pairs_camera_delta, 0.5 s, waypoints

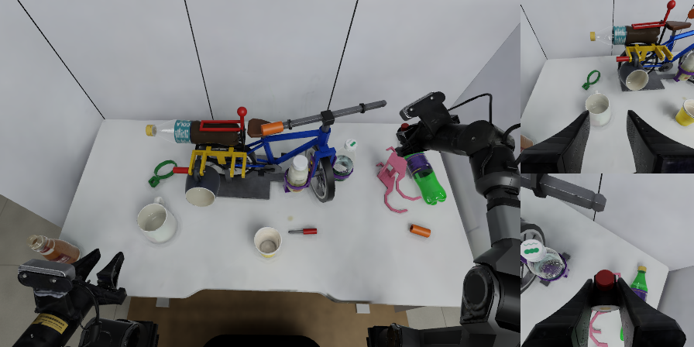R 349 -96 706, -14 -20 97, 86 -51 2, 25. L -288 159 555, 14 -51 85, 99 11 -9, 40. Camera 850, -1 -49 -87

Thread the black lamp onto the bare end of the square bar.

R: position x=+5 y=-72 z=-7 rotation rx=+10.6 ry=-7.7 rz=+12.9 grip=-15 | L: position x=+0 y=+0 z=+0 rotation rx=+0.1 ry=+0.0 rz=+0.0 grip=-1
